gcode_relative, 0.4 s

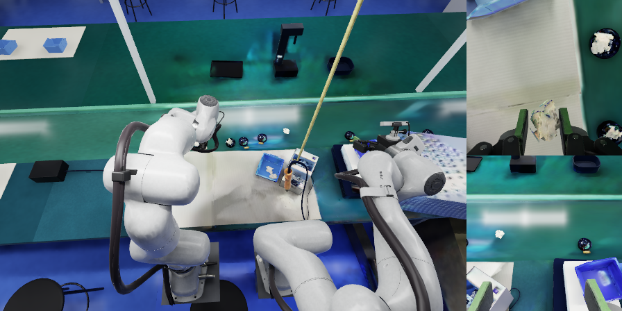R 352 -546 390, 84 1 -55, 1 -100 0, 86. L 499 113 162, 5 16 -99, 99 -15 2, 31. Camera -178 6 1176, 52 -3 -85, -6 -100 0

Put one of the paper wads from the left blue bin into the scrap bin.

T2 G91 G1 X-26.8 Y-169.9 Z-22.5 A-4.0 B0.8 C-9.0 S0.0
